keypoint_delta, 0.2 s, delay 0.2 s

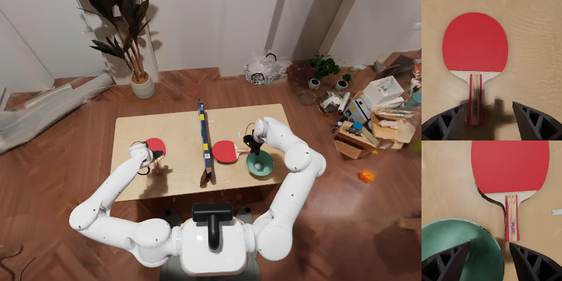R 246 1143 600, -15 99 7, -4 -7 100, 44. L -306 1150 549, 1 91 42, 95 -14 27, 43. Camera 1301, 1 87 50, 100 -1 0

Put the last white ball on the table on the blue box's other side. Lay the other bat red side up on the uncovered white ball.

R517496460517504502524501511 L495513506492506496483499493
